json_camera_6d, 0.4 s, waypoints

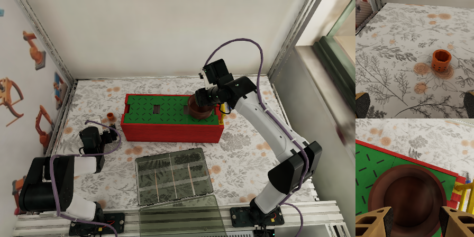R 110 -85 800, -18 -5 98, 95 -26 16, 45. L -355 45 936, -24 -50 84, 97 -20 16, 93. Camera 879, 1 -54 -84
{"right": {"position": [0.110, -0.085, 0.800], "rotation": [-0.248, -0.964, -0.092, 0.952, -0.260, 0.162], "gripper": 0.045}, "left": {"position": [-0.355, 0.045, 0.936], "rotation": [-0.087, -0.846, -0.526, 0.968, -0.198, 0.158], "gripper": 0.093}}

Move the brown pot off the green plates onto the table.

{"right": {"position": [0.057, -0.067, 0.806], "rotation": [-0.342, -0.933, 0.113, 0.925, -0.314, 0.213], "gripper": 0.045}, "left": {"position": [-0.355, 0.045, 0.936], "rotation": [-0.087, -0.846, -0.527, 0.968, -0.198, 0.158], "gripper": 0.093}}
